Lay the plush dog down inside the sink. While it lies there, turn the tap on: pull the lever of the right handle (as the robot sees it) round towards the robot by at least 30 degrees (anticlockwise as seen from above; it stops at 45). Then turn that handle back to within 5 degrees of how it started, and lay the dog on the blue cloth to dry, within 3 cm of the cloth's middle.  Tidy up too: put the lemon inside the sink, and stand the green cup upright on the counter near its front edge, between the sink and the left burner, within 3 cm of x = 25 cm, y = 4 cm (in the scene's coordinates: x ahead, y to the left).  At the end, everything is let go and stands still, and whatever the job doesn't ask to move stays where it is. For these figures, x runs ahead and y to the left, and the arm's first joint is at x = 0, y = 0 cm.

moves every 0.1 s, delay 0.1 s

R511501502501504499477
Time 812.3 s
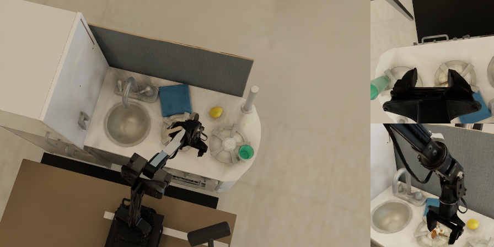C575 R497812313501599486406505533056

R522502504502509498477
R532504505503512497488
R537506504502515497500
R535506504502513497500
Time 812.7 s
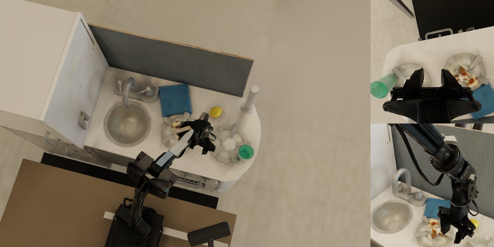C575 R505812315502599489409506542034

R534506503502513497500
R536506503502514497500
R534505503503513498500
R532506503503513498500
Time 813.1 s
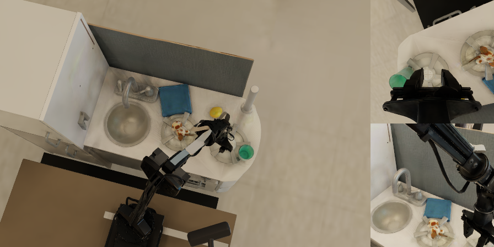C575 R520814317505600493418508556034

R529507503502512498500
R524507503501510498500
R519506502501508499500
R514504501501507499500
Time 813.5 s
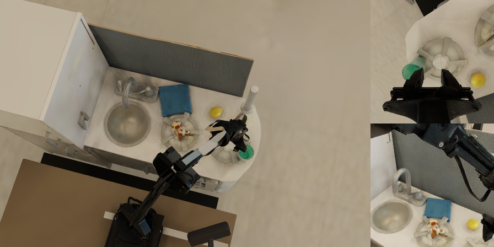C575 R531816319508600495426509567034

R511505500500506499500
R509506500501505500500
R508506500501505500500
R508505501500505499500
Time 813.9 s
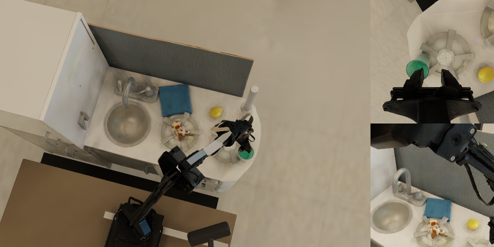C575 R535817319509600496430509571034

R507506501500504500500
R507505501501504500500
R507504501501504499500
R505504500500503500500
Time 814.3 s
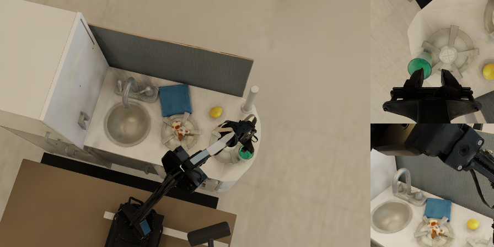C575 R538819319509599496433509573034

R502502501
hold
hold
hold
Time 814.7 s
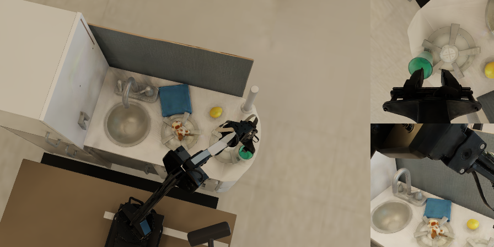C575 R538819319510599496433509574034

hold
hold
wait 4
R501506500
R501513500
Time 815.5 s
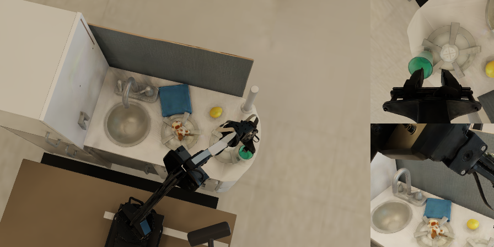C575 R539820319510599496434509575034

R501515499
R501514498
R501509500
R501506501
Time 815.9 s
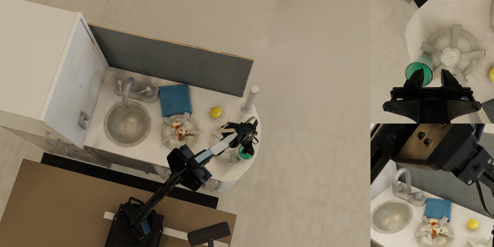C575 R539825318508600495434509575034

R501506500
R501507499
R501508499
R501507500
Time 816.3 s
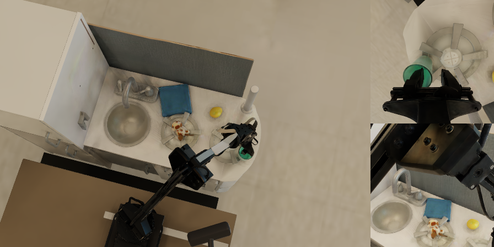C575 R539827318508600495434509575034

R501504500
R502502500501500499466
R501500500501500499466
R501500499500500499481
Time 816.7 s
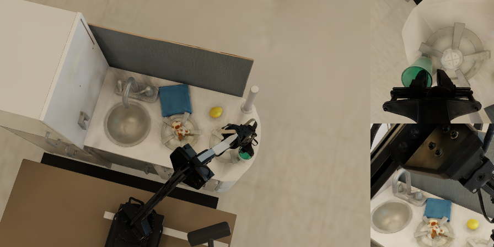C575 R539829318508600496435509575013

R500500500500499500495
R500500500500500500495
R499501500500500500495
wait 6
R498488502
R495478503
R487470506500506500495
R479464507500513499495
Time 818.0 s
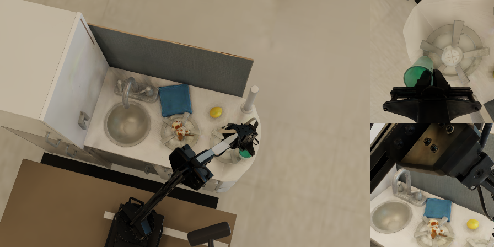C575 R540825319510599496438509578006

R469474508500514499495
R461485510501513500495
R472492507500507501495
R473495507500507501495
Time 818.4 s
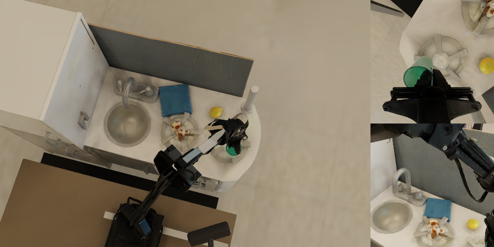C575 R529818319508599493456510589006

R466497507501513500495
R470498506500508500495
R469497508501508500495
R465498507501513500495
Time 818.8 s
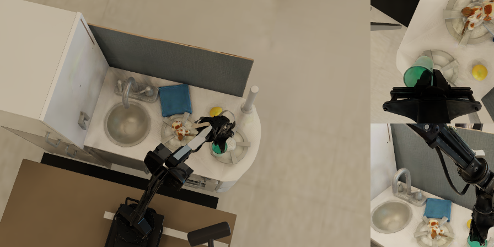C575 R519818320507599491472511595006

R471497505501508500495
R470497507501508500495
R464498506501513500495
R471499506501508500495
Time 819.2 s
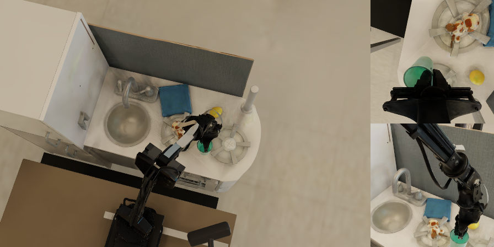C575 R509818321505599490492510599006

R470498507500507501495
R464499505500513501495
R471499504501508500495
R470498505501507500495
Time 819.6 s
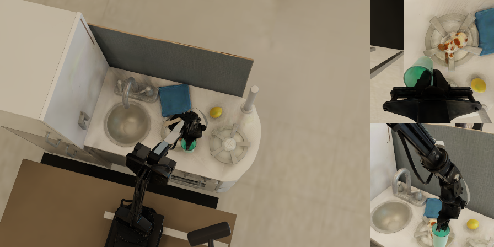C575 R498819322504599489509511599006

R464498506501513500495
R470499504500508501495
R469500504500506501495
R464501504501512500495
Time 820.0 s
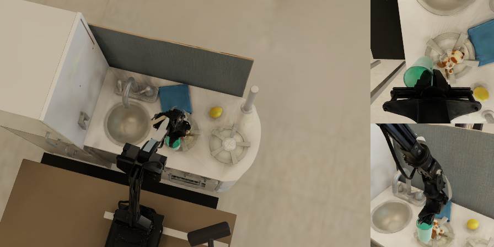C575 R487819324502599489525510596006

R467502503500509500495
R470507503501503500495
R475512502501502501495
R477514499
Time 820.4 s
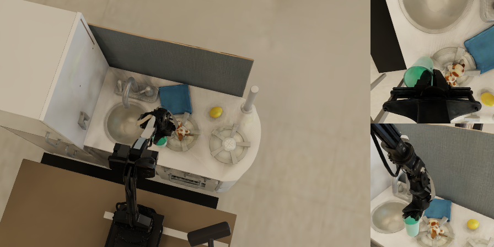C575 R477821326501600492539507592006

R484510498499500500495
R490511496
R493512497
R494513496
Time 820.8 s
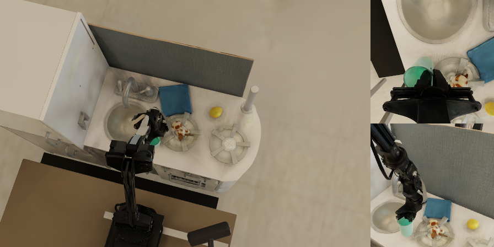C575 R473825326501600492540507591006

R495508497
R495506497
R496507497
R496508497
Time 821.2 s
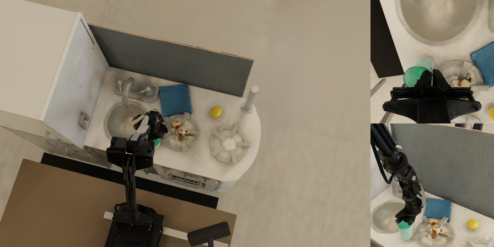C575 R472828326501600492540507592006

R496509497
R496509497
R496505498
R496501499499499501525
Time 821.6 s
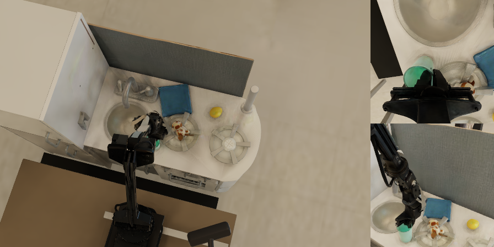C575 R472831325501600491540507591006

R496500498499499501525
R497500499499499500517
R497501499
R497501499
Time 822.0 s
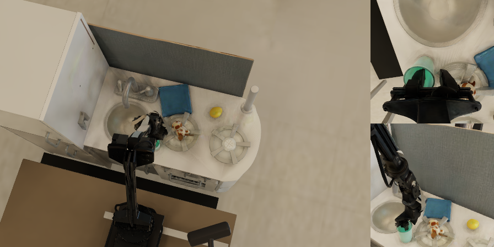C575 R472832325501600491541508591029

R497500499
R497500498
R497500499
R497500499
R497500499
R497500499
R498500499
R498500499
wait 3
R499489501
R500479502
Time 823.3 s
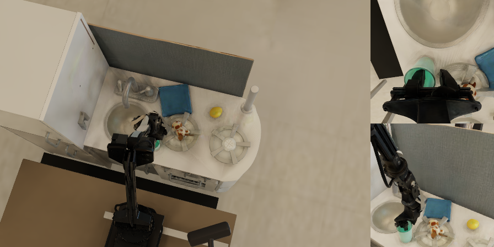C575 R471832325501600490540508591029

R507472506503506499500
R514467511505512496500
R523475512505515495500
R527484514505516495500
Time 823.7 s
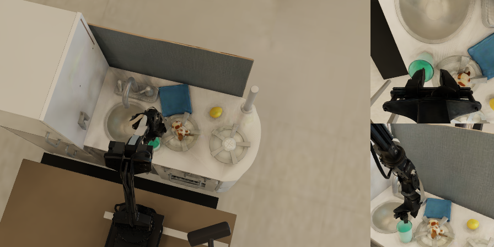C575 R473823326503600492549506587029

R520491510504510497500
R518496508503508497525
R519499509503510497525
R519501510504510497514
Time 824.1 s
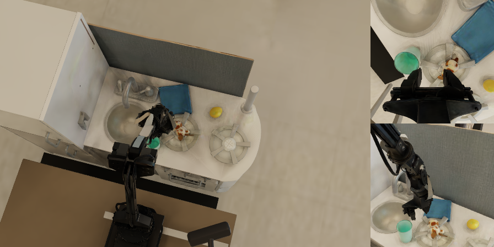C575 R480820329506600495561500579047

R516502507502508497500
R513503505501506498500
R511503505502505499500
R511503505502505498500
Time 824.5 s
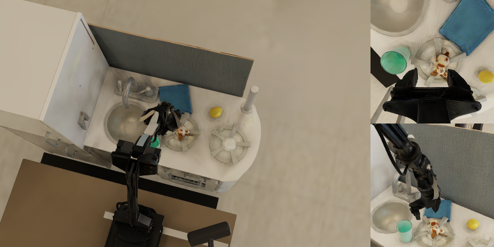C575 R485820331509600496568497573054

R510503504502505498500
R510504504502504499500
R510504504501504499500
R508502504501504499500
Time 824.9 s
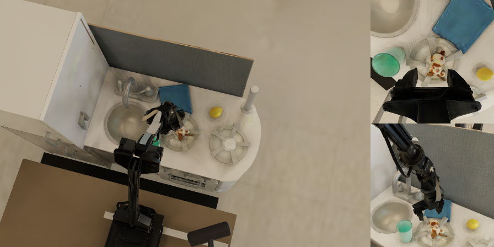C575 R487822332510599497572495569054

R505501501
R503500501
R504499501
R504499501
R504499501
R504499501
R504499501
R503499501
R504499502
R504499501
R504499501
R504499502
R504499502
R504499501
R504510501501498499500
R505520501501497499500
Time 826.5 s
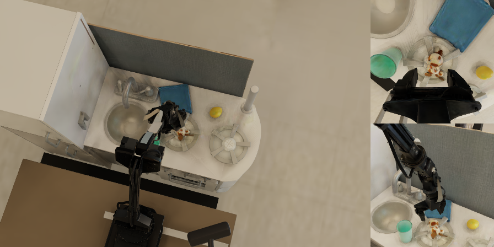C575 R488823333511599498573494568054

R505517499
R505514499500499500500
R505513502
R505514501
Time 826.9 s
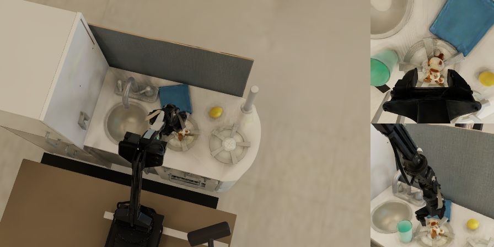C575 R489829333511599498571493570054

R505510501
R505508500
R505507501
R505507502
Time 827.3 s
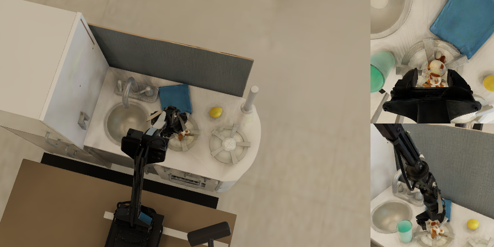C575 R489834332511599498571494570054

R505507501
R505507502
R504506501
R504503501500499499460
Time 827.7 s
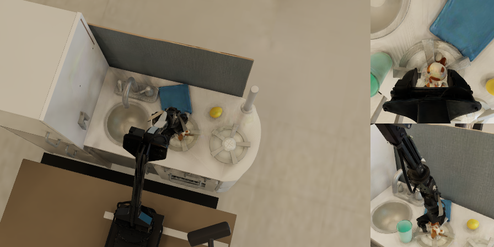C575 R489836332511599498570494571054

R504501501500500500460
R504500502501501500460
R503500501501501500472
R504499502501501500472
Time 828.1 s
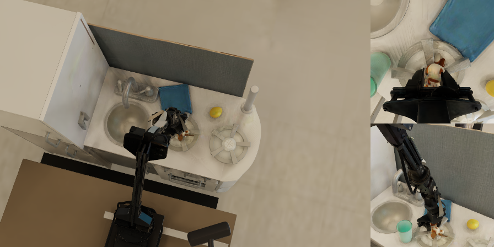C575 R490837333511599498570494571029

R504500501501501500472
R503500501
R503500501
R504500501
R504500501
R503500500
R503500500
R503500501
R503500500
R503499501
R503500500
R503500501
R503500500
R503499501
R500489501
R498477501
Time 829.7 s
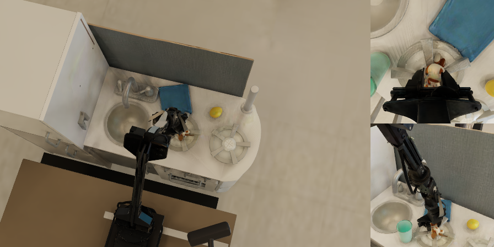C575 R490837333511599498570493571029

R497466501501494499490
R495458502502487499490
R486466499502484500490
R478476498502483500490
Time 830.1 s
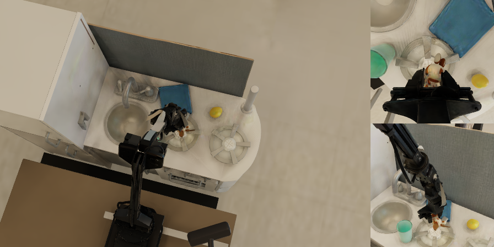C575 R490825334512599502562491578029

R467487496501482501490
R461493495501481501490
R473495497502488500490
R472497497502488500490
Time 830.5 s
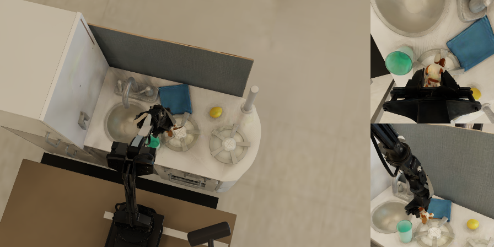C575 R478821333511599504542492591029

R467497496502484500490
R473497496501487500490
R471498496501487501490
R466498496502484501490
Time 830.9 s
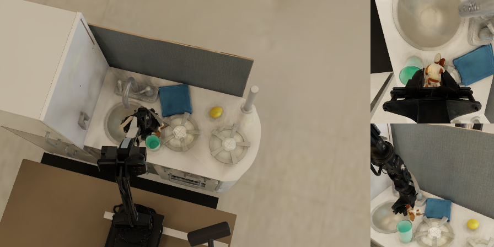C575 R468821332509599507525491596029

R473497496502488500490
R471497496502487500490
R466498495502484500490
R473498496501487500490
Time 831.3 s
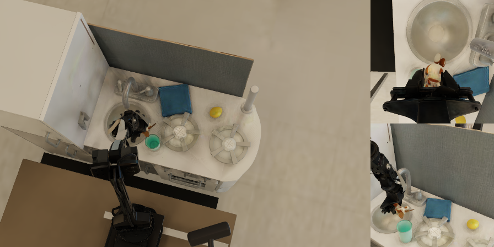C575 R457821331507599511508489599029

R472503499501487500490
R468509500502484500490
R474508500502487501490
R486518505500493500490
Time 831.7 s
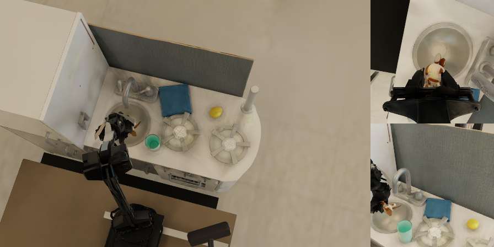C575 R445822331505599513489487599029

R494527514500496500490
R497528512
R501530511
R503530514
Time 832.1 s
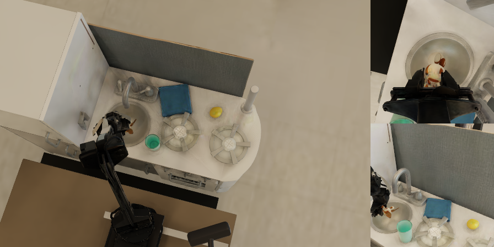C575 R442832335504599514483487598029

R504528513
R504515508
R503513506
R502514508
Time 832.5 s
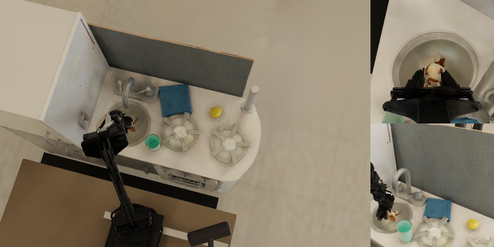C575 R443841339504599513482487598029

R502515506
R502511504
R502508505
R501508504
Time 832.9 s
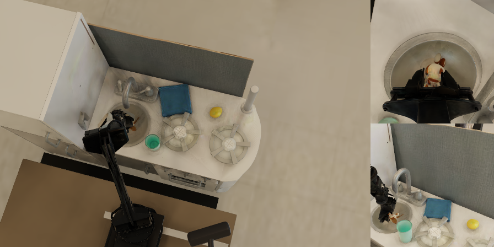C575 R443846340504599513482488598029

R501508503
R502508503
R501507504
R501507503
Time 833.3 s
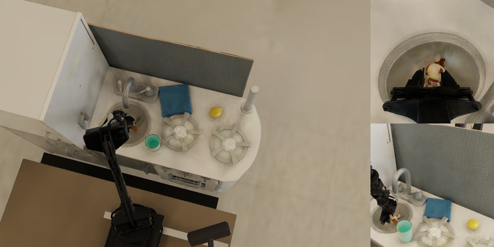C575 R443849341503599513482488598028

R502504502501500500522
R502501502501500500522
R501499503501501500517
R501499502
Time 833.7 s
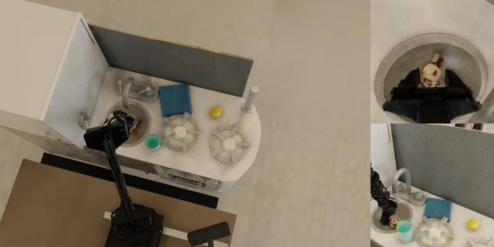C575 R443851341503599514482487598048

R501499502
hold
R501499502
R501500502
hold
R501499502
R501499502
R501500502
R501499502
R502499502
R501500502
R501499502
R501499502
R501499502
R501499502
R501499502
R501488501
R502478498
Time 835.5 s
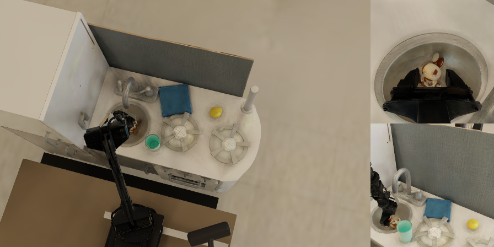C575 R443850341503599514482487598049

R499465491501500501500
R495457482502499502500
R501453478502499503500
R506451478501498504500
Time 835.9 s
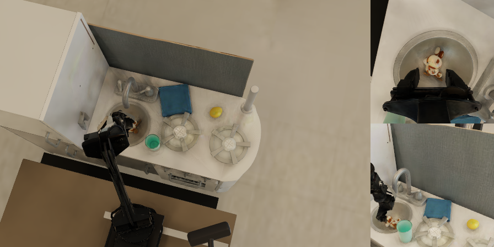C575 R443838337501599516483485597049

R518462493502499504485
R528475507502499503485
R537483511501503502491
R524489508501504502500
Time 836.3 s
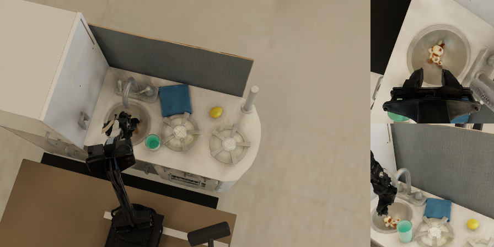C575 R449826334497599517478483596035

R520491515501502502500
R523490523501500502500
R527489529502501503500
R519494516
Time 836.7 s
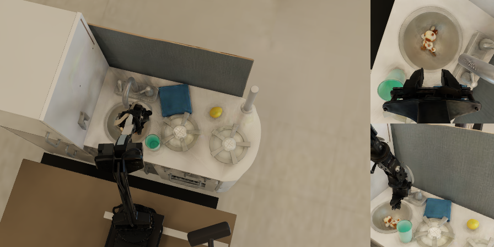C575 R458821341494598518478481596034

R513498519
R511498529500500502500
R512498536
R510500520500501501500
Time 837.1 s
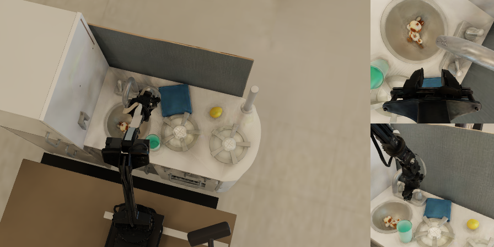C575 R462819352491598520480479596034

R507501518500500502500
R505501522
R506502524500500501500
R504501519
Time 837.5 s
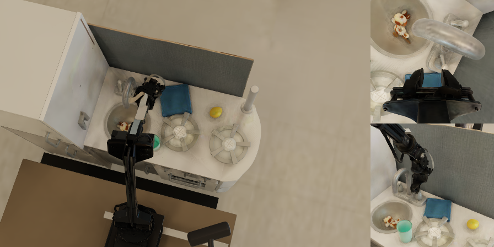C575 R464819361489597520479478595034

R505502514500501501500
R504501508
R502504505
R501505506500500501500
